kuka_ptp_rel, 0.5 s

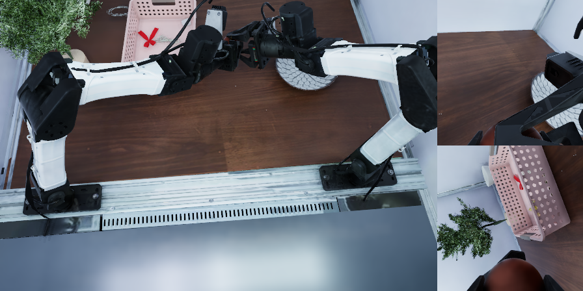R joints 34 91 51 16 -25 91, 337 -88 180, 45 82 -36, -35 -21 -91, 47. L joints -60 116 83 8 -19 -28, 340 -83 174, 71 -58 -40, -50 -81 30, 46. Camera -231 -8 843, 39 -2 -92, -8 -100 -1

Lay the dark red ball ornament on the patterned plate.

R: PTP_REL {A1 -0.05, A2 -0.05, A3 0.26, A4 -0.61, A5 0.01, A6 -0.40}
R: GRIP(37.3)
L: PTP_REL {A1 0.10, A2 0.00, A3 -0.33, A4 0.58, A5 0.42, A6 0.48}
L: GRIP(62.4)
